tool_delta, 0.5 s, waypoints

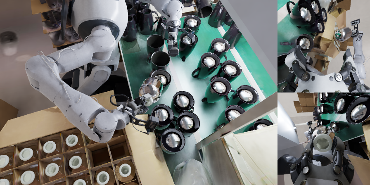R 40 726 325, 66 41 62, -27 91 -31, 61. L 187 787 636, -7 40 -91, -32 -88 -36, 120. Camera 1147, 0 89 45, 100 0 0

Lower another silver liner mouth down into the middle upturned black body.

R494457623536486500460 L517516478468515475501
